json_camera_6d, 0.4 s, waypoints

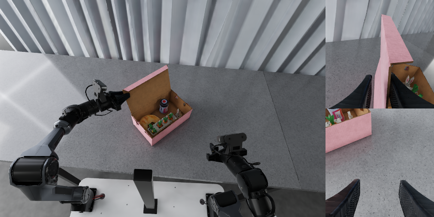R 219 146 706, -15 -25 96, 99 -12 12, 46. L -167 -62 793, 77 -39 50, 64 45 -63, 21. Camera 834, 3 -56 -83
{"right": {"position": [0.219, 0.146, 0.706], "rotation": [-0.080, -0.960, -0.267, 0.986, -0.116, 0.119], "gripper": 0.046}, "left": {"position": [-0.167, -0.062, 0.793], "rotation": [-0.022, -0.803, -0.595, 0.640, 0.446, -0.625], "gripper": 0.021}}

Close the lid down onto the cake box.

{"right": {"position": [0.219, 0.146, 0.706], "rotation": [-0.080, -0.960, -0.267, 0.986, -0.115, 0.119], "gripper": 0.046}, "left": {"position": [-0.164, -0.062, 0.788], "rotation": [-0.019, -0.797, -0.604, 0.634, 0.457, -0.624], "gripper": 0.000}}
